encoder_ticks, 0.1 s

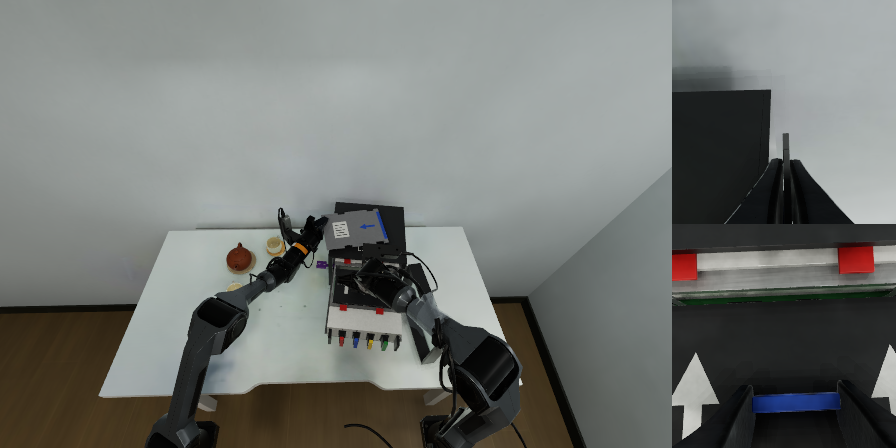R joints 45 95 -75 -22 57 48, 354 -141 185, 39 -6 -92, -13 -99 1, 44. L joints -17 136 -97 10 -37 -101, 587 -19 195, 84 -54 0, 0 0 100, 3. Camera -51 -34 945, 64 -2 -77, -3 -100 1
2555,3126,1198,1795,2694,2598,44,1860,3595,949,2159,1625,899,3

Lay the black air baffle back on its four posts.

2571,3118,1244,1728,2635,2667,37,1860,3595,949,2159,1625,899,0
